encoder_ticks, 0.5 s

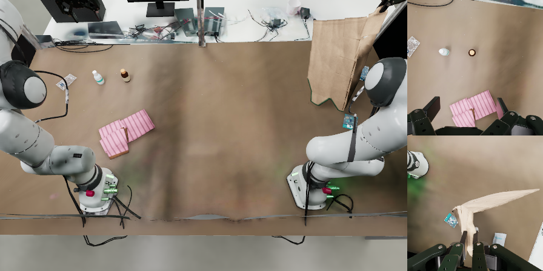R joints -17 -1 1 -71 0 69 -122, 474 -665 596, -1 1 -100, 96 27 -1, 11. L joints 0 2 -6 -83 -1 89 -13, 574 470 500, 6 -3 -100, 11 -99 4, 88. Camera -267 -25 1099, 43 1 -90, -1 -100 -2
1856,2036,2060,1241,2052,2832,658,11,2044,2073,1985,1100,2032,3061,1906,88

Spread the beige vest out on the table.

1889,1909,2113,1047,2066,2906,812,0,2044,2073,1985,1100,2032,3061,1906,88
